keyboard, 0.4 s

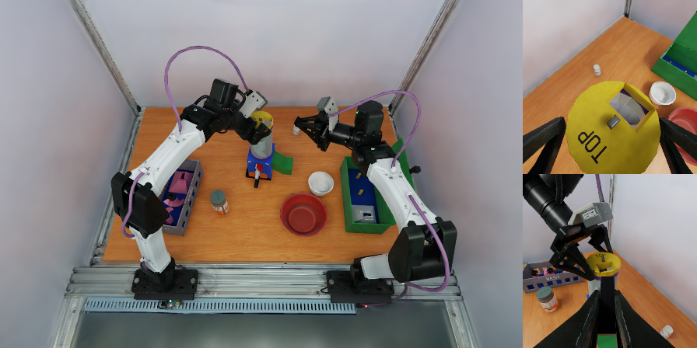R 109 624 531, -86 18 48, 48 -4 88, 12. L -19 678 582, 62 64 46, 61 -2 -79, 91. Camera 966, -1 86 51, 100 1 0

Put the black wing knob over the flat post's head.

R> a31 r17 w27 k3 q9 l6 x7 L> a60 r14 s18 i7 e4 l18
